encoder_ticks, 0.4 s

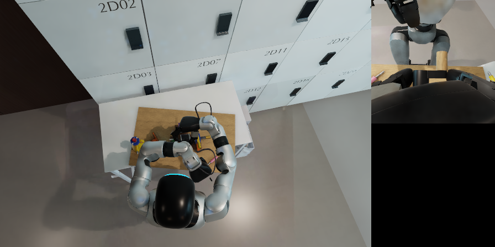R joints -69 -27 48 47 20 -45 59, 275 4 208, -68 17 -71, 4 98 20, 47, tips -29 53 137, -29 108 128, -55 42 57. L joints -84 12 -59 -2 7 -54 -69, 171 -38 204, 38 44 -81, -71 -42 -56, 32, tips 27 62 128, 32 103 127, 56 43 50. Camera -14 -21 1181, 36 2 -93, 8 -100 1
1258,1745,2594,2583,2278,1539,2719,47,-29,53,137,-29,108,128,-55,42,57,1095,2190,1372,2027,2132,1437,1266,32,27,62,128,32,103,127,56,43,50

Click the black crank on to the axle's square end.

1258,1745,2594,2583,2278,1539,2719,0,-29,53,137,-29,108,128,-55,42,57,1022,2153,1292,2078,2177,1364,1195,37,27,62,128,32,102,127,56,43,50
